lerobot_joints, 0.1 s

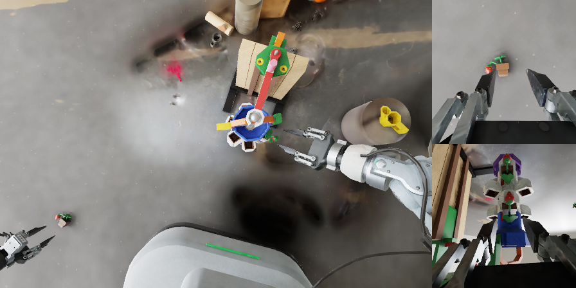R joints -28 27 -35 110 -144 17 32, 378 -58 313, 16 75 -64, -98 18 -3, 40. L joints -44 33 145 -54 -39 -37 36, -98 626 105, 33 -22 -92, -50 -87 3, 45. Camera 289 69 967, 5 7 -100, 23 -97 -5
{"right_j1.pos": -27.5, "right_j2.pos": 26.8, "right_j3.pos": -35.4, "right_j4.pos": 109.6, "right_j5.pos": -144.1, "right_j6.pos": 16.7, "right_j7.pos": 32.4, "right_grip.pos": 39, "left_j1.pos": -44.1, "left_j2.pos": 32.9, "left_j3.pos": 144.9, "left_j4.pos": -53.9, "left_j5.pos": -38.9, "left_j6.pos": -36.8, "left_j7.pos": 35.6, "left_grip.pos": 45}

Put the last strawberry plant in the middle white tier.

{"right_j1.pos": -27.5, "right_j2.pos": 26.8, "right_j3.pos": -35.4, "right_j4.pos": 109.6, "right_j5.pos": -144.1, "right_j6.pos": 16.7, "right_j7.pos": 32.4, "right_grip.pos": 40, "left_j1.pos": -47.5, "left_j2.pos": 33.7, "left_j3.pos": 146.4, "left_j4.pos": -51.1, "left_j5.pos": -37.8, "left_j6.pos": -36.1, "left_j7.pos": 35.2, "left_grip.pos": 44}
